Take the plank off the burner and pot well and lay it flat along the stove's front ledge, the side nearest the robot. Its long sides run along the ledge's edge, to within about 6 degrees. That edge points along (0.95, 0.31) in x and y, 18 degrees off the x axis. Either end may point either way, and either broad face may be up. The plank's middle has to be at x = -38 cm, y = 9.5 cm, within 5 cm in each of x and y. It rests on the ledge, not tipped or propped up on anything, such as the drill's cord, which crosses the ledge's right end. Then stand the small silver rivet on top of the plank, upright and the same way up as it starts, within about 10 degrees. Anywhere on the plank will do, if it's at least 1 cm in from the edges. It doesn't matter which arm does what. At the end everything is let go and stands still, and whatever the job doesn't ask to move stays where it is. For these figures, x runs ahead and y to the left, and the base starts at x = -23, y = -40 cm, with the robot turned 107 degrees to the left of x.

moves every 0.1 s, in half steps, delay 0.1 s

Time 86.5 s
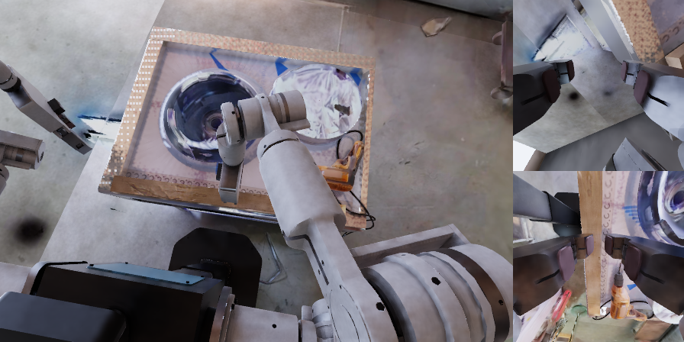C574 R484717301494600500516501599031e527573237 L348726348499600493562495422102e317683325 E500545

R500500500500500500505
R500502500500500500508
R500500500500500500506
hold
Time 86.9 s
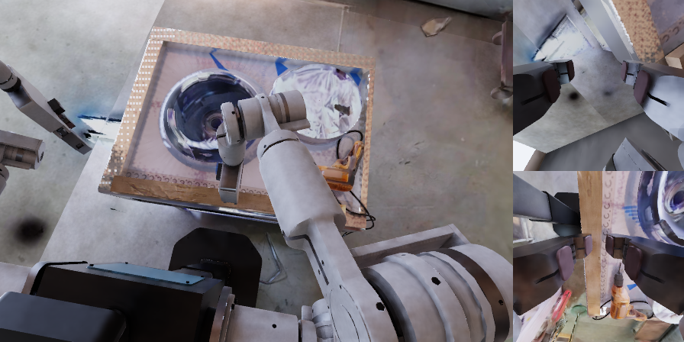C574 R484717301494600500516501599037e527573237 L348726348499600493562495422102e317683325 E500545

hold
hold
R500500500500500500505
R500500500500500500509
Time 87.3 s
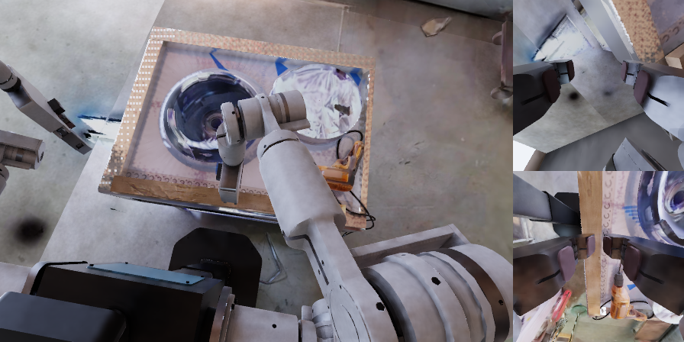C574 R484717301494600500516501599030e527573237 L348726348499600493562495422102e317683325 E500545

R500500500500500500505
hold
hold
hold
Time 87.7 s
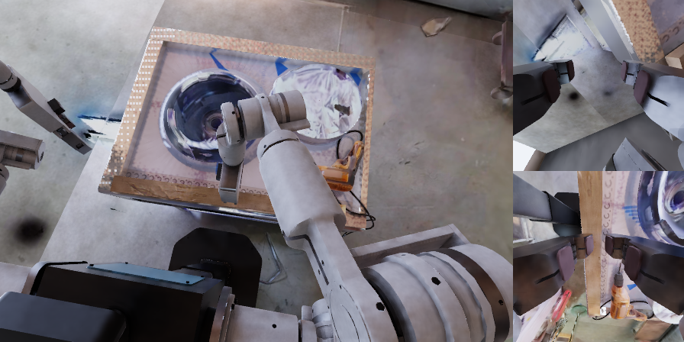C574 R484717301494600500516501599029e527573237 L348726348499600493562495422102e317683325 E500545

R500500500500500500505
R500500500500500500508
R500500500500500500505
hold
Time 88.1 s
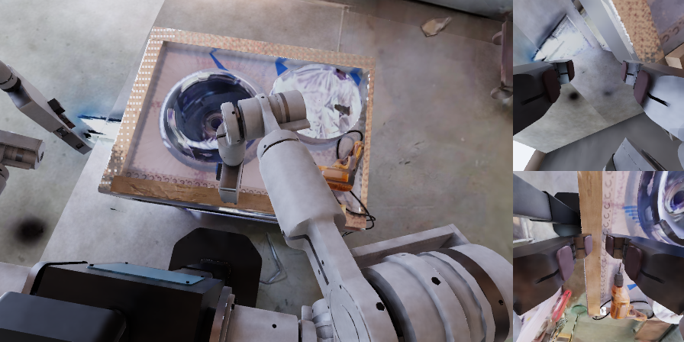C574 R484717301494600500516501599037e527573237 L348726348499600493562495422102e317683325 E500545

hold
hold
R500500500500500500505
R500502500500500500508
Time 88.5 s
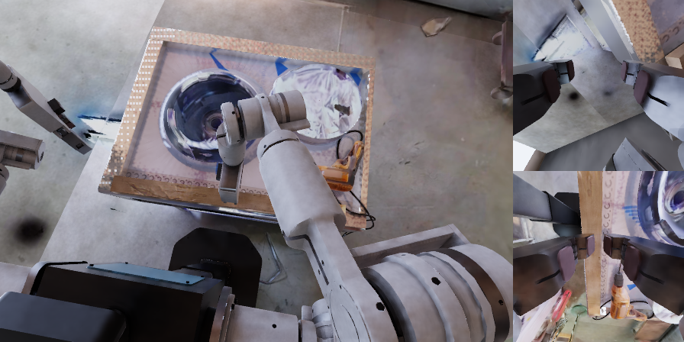C574 R484717301494600500516501599030e527573237 L348726348499600493562495422102e317683325 E500545

R500502500500500500506
hold
hold
hold
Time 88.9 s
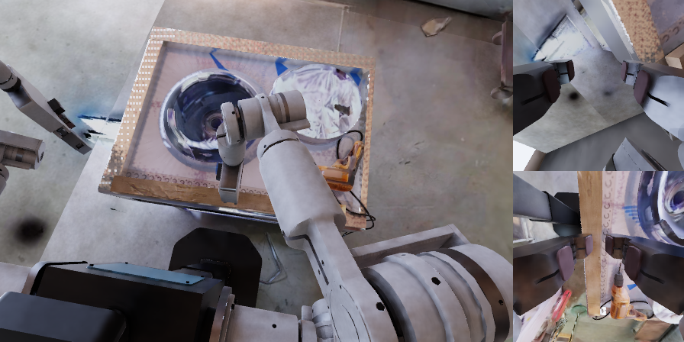C574 R484717301494600500516501599034e527573237 L348726348499600493562495422102e317683325 E500545

hold
R500500500500500500506
R500500500500500500507
hold
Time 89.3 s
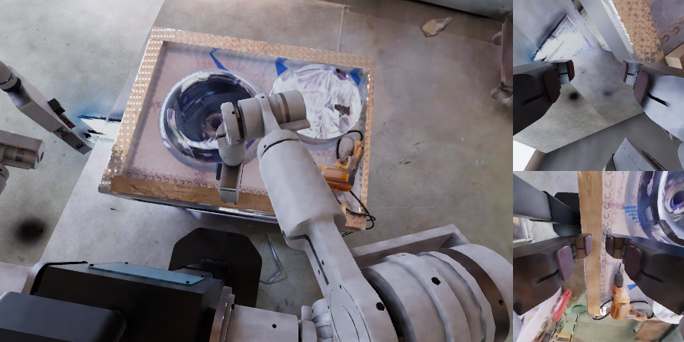C574 R484717301494600500516501599037e527573237 L348726348499600493562495422102e317683325 E500545

hold
hold
hold
R500500500500500500508
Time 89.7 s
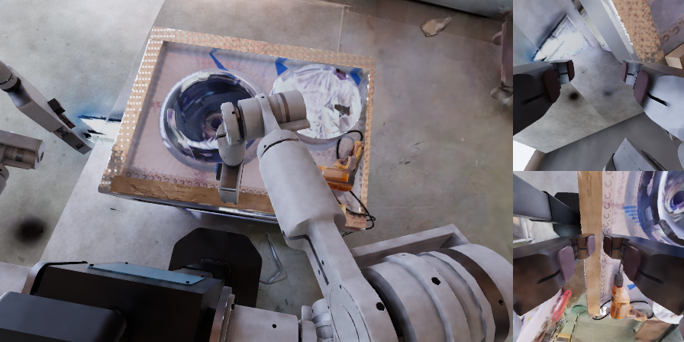C574 R484717301494600500516501599032e527573237 L348726348499600493562495422102e317683325 E500545

R500500500500500500506
hold
hold
hold
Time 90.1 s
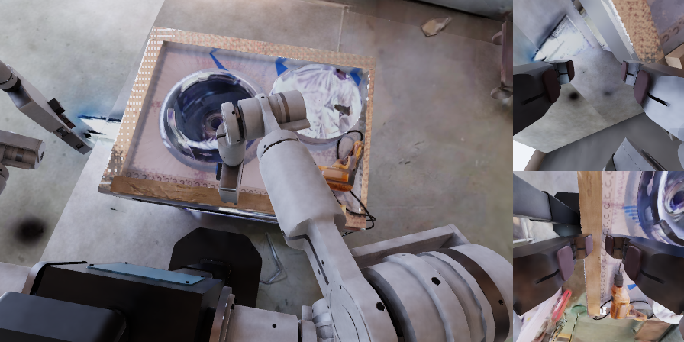C574 R484717301494600500516501599034e527573237 L348726348499600493562495422102e317683325 E500545

hold
R500500500500500500507
R500500500500500500507
hold
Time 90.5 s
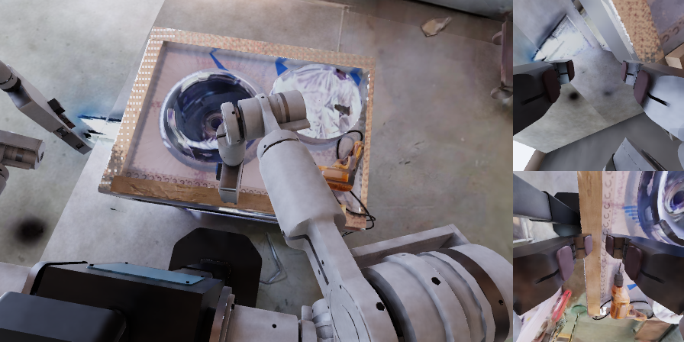C574 R484717301494600500516501599037e527573237 L348726348499600493562495422102e317683325 E500545

hold
hold
hold
R500500500500500500506
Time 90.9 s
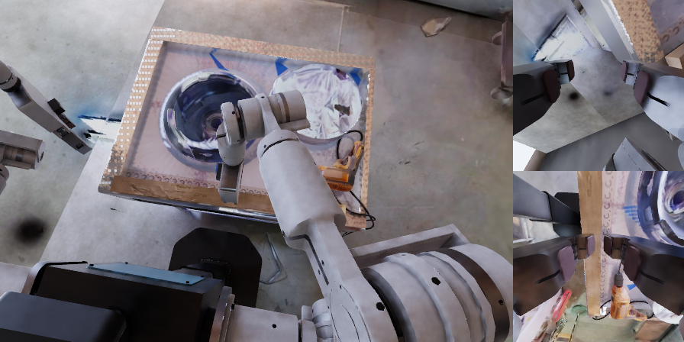C574 R484717301494600500516501599028e527573237 L348726348499600493562495422102e317683325 E500545

R500500500500500500507
hold
hold
hold
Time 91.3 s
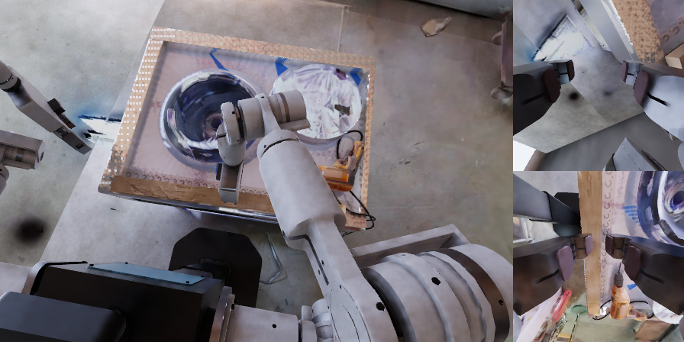C574 R484717301494600500516501599034e527573237 L348726348499600493562495422102e317683325 E500545

hold
R500500500500500500505
R500500500500500500509
hold
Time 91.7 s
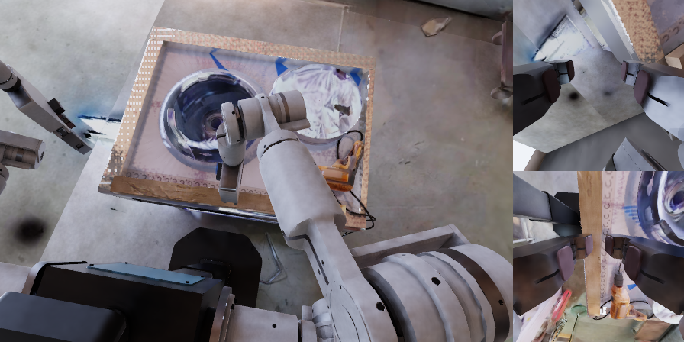C574 R484717301494600500516501599036e527573237 L348726348499600493562495422102e317683325 E500545

hold
hold
hold
R500500500500500500505
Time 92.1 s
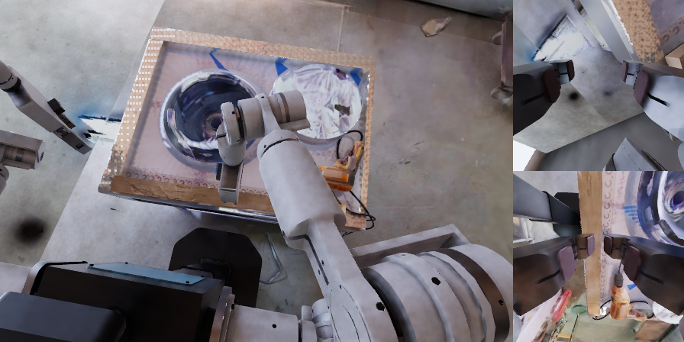C574 R484717301494600500516501599028e527573237 L348726348499600493562495422102e317683325 E500545

R500500502502500500508
R505502503500506500505e500500500
R517510513498520500500e500506512
R531522529496538501500e498510523
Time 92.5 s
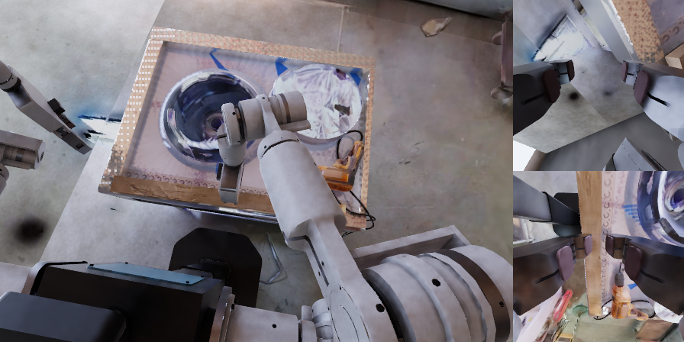C574 R484717301494600500520502598036e527573238 L348726348499600493562495422102e317683325 E500545

R545532539496554499500e497516531
R561538548495566497500e496518537
R572544553494572499508e497522541
R583546555495576497506e497524543
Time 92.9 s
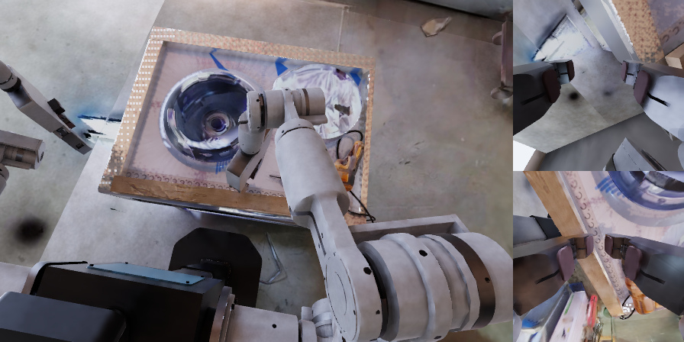C574 R495724310494600498561505579035e527576244 L348726348499600493562495422102e317683325 E500545

R588546552497578494500e499526541
R587544548497574494500e499526539
R584540542499566494500e498526537
R577532535501554494500e499522529
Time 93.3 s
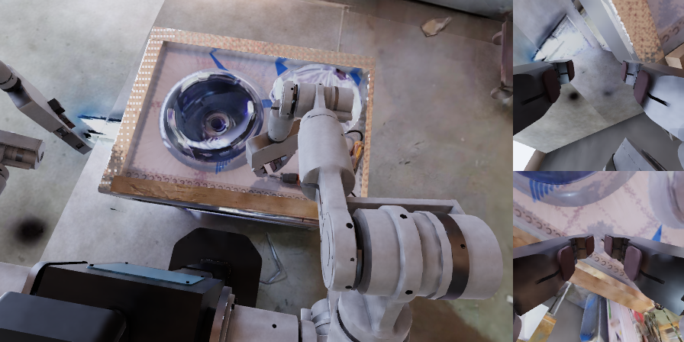C574 R513734322497600499595503532029e526582253 L348726348499600493562495422102e317683325 E500545

R559524524499540496507e500516522
R535514514499524496506e500510514
R513506506502508498500e501502504
hold
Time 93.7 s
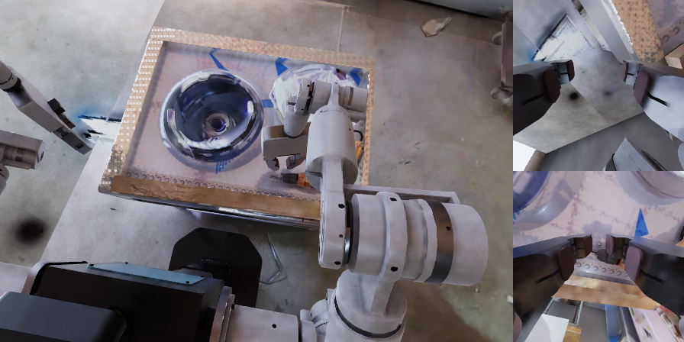C574 R523738327500600499600500507037e526585257 L348726348499600493562495422102e317683325 E500545

hold
hold
R500498500500500500507
R500498500500500500508
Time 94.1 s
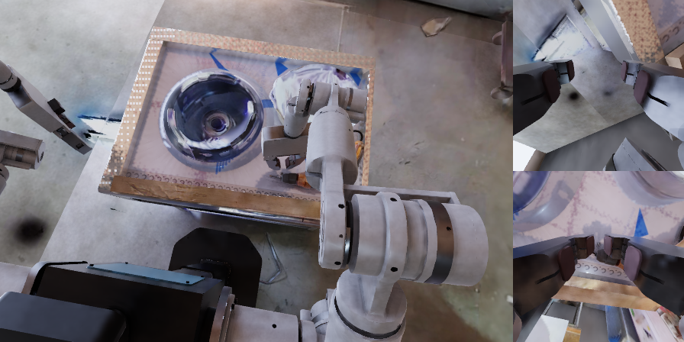C574 R523738327500600499600500507033e526585257 L348726348499600493562495422102e317683325 E500545

hold
hold
hold
hold
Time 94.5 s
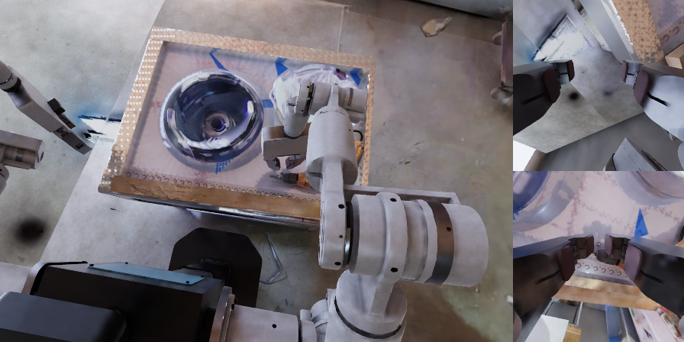C574 R523738326500600499600500507030e526585257 L348726348499600493562495422102e317683325 E500545

R500500500500500500506
R500500500500500500507
hold
hold
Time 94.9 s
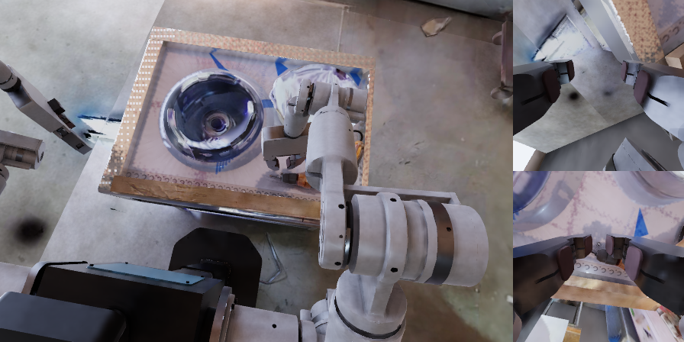C574 R523738326500600499600500507037e526585257 L348726348499600493562495422102e317683325 E500545

hold
hold
R500500500500500500505
R500500500500500500507
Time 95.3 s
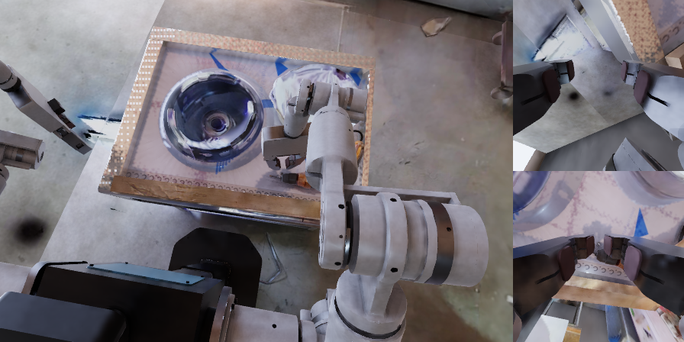C574 R523738327500600499600500507032e526585257 L348726348499600493562495422102e317683325 E500545

R500500500500500500505
hold
hold
hold
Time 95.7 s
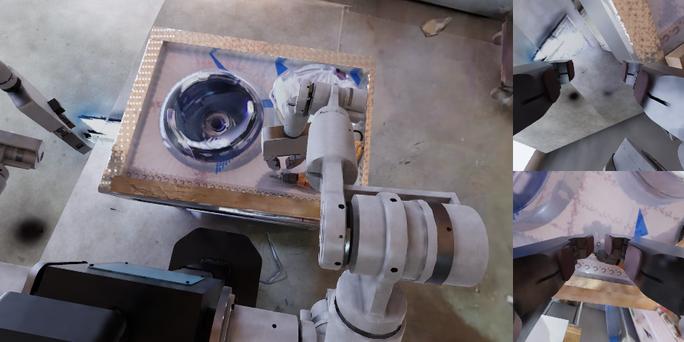C574 R523738327500600499600500507030e526585257 L348726348499600493562495422102e317683325 E500545

R500500500500500500506
R500500500500500500507
hold
hold
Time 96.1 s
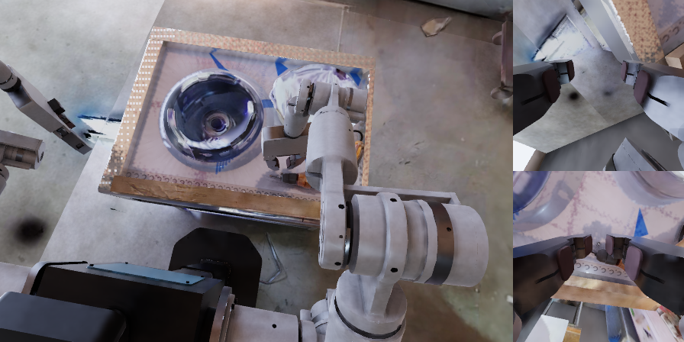C574 R523738327500600499600500507036e526585257 L348726348499600493562495422102e317683325 E500545

hold
hold
R500502500500500500506
R500500500500500500507
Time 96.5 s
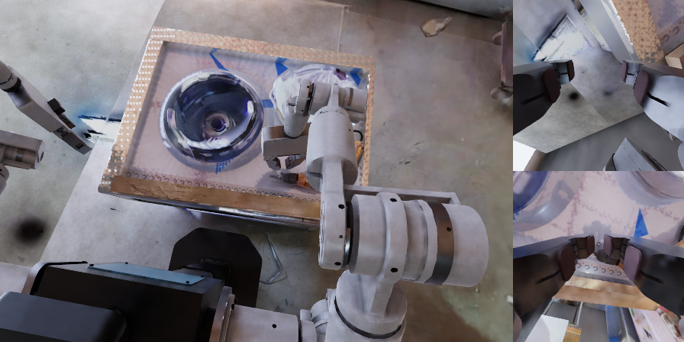C574 R523738327500600499600500507031e526585257 L348726348499600493562495422102e317683325 E500545

R500500500500500500505
hold
hold
hold
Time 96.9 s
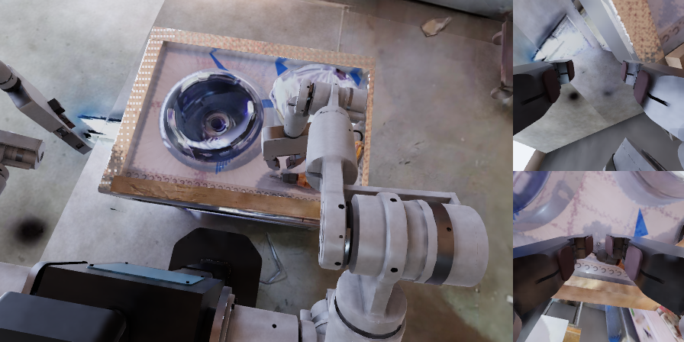C574 R523738327500600499600500507032e526585257 L348726348499600493562495422102e317683325 E500545

hold
R500500500500500500507
R500500500500500500506
hold
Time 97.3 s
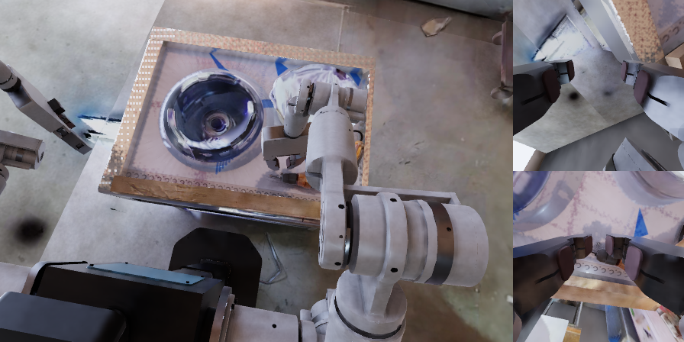C574 R523738327500600499600500507037e526585257 L348726348499600493562495422102e317683325 E500545

hold
hold
hold
R500500500500500500507
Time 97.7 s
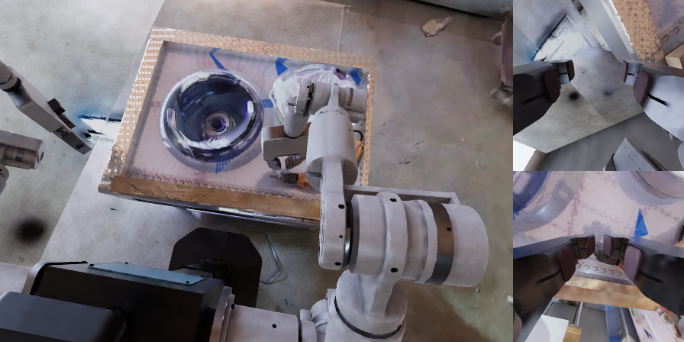C574 R523738327500600499600500507029e526585257 L348726348499600493562495422102e317683325 E500545

R500500500500500500507
hold
hold
R500522502e502510512
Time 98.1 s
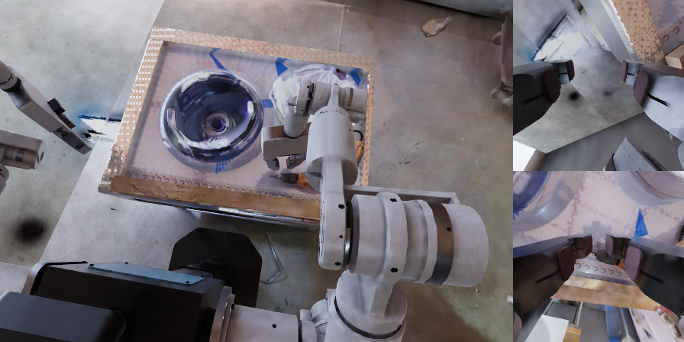C574 R523738327500600499600500507036e526585258 L348726348499600493562495422102e317683325 E500545

R501564504e504524534
R500572500498500500505e504528536
R499538494498500500508e501516520
R500508498500500500505
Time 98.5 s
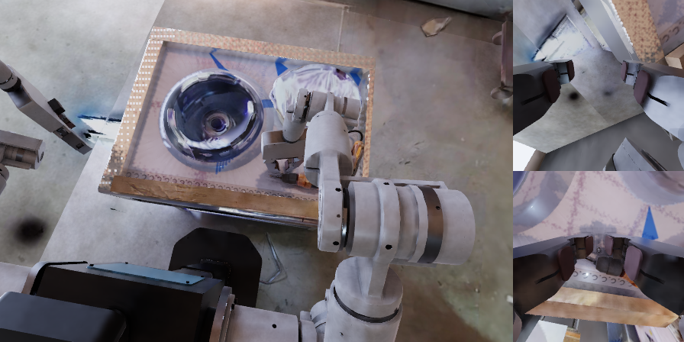C574 R523748327500600499600500507036e527588262 L348726348499600493562495422102e317683325 E500545

hold
hold
hold
R498500500500500500505
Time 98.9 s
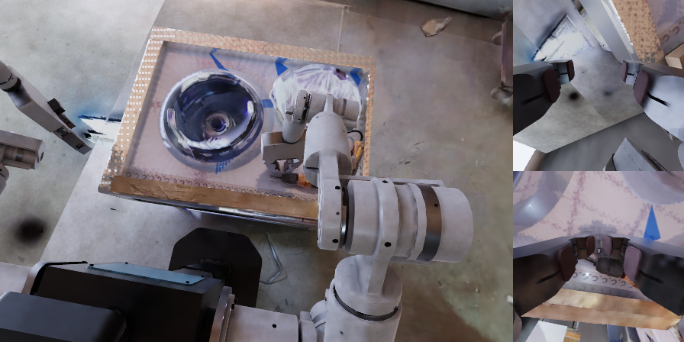C574 R523749327500600499600500507028e527589262 L348726348499600493562495422102e317683325 E500545

R498500500500500500509
hold
hold
hold
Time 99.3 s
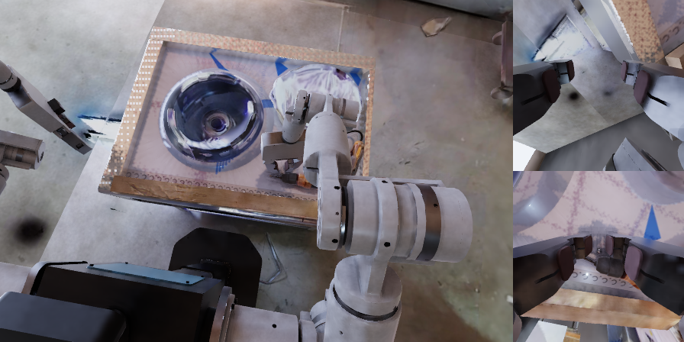C574 R523749327500600499600500507035e527589262 L348726348499600493562495422102e317683325 E500545

hold
hold
R500500500500500500509
R500500500500500500505
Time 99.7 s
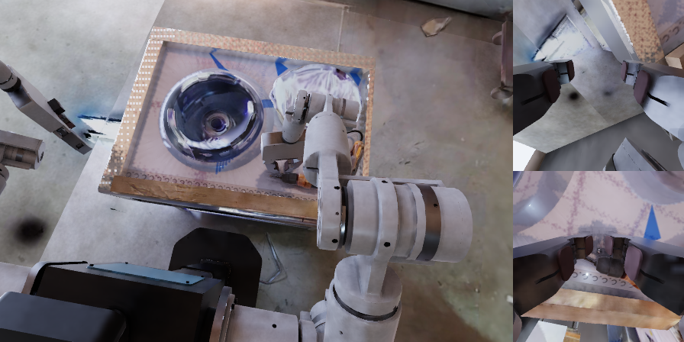C574 R523749327500600499600500507036e527589262 L348726348499600493562495422102e317683325 E500545

hold
hold
hold
R500500500500500500505
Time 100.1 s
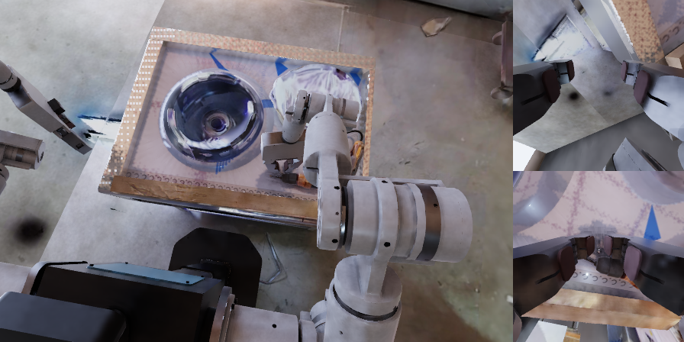C574 R523749327500600499600500507029e527589262 L348726348499600493562495422102e317683325 E500545

R500500500500500500508
R500500500500500500505
hold
hold
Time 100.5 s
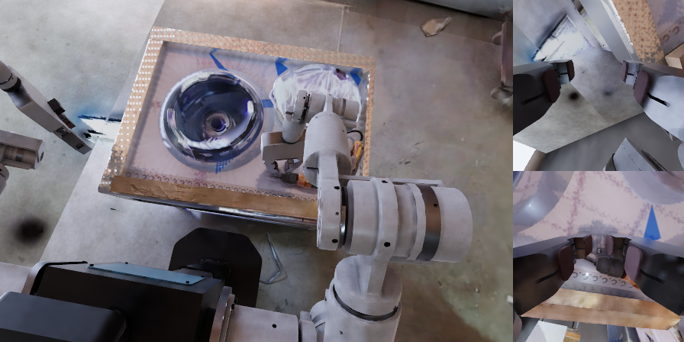C574 R523749327500600499600500507036e527589262 L348726348499600493562495422102e317683325 E500545

hold
hold
R500500500500500500505
R500500500500500500508
